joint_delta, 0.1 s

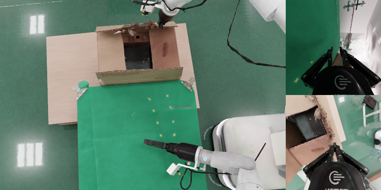R joints 117 -27 -109 64 -99 -69 114, 375 -583 161, 10 -25 -96, -33 -92 21, 0. L joints 124 -82 -58 -77 -135 77 58, 468 -25 91, 86 -30 -41, 38 -14 91, 29. Camera 497 59 1327, -2 -24 -97, -100 6 0

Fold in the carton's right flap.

R487493493551478508561500 L500500500500500500500501
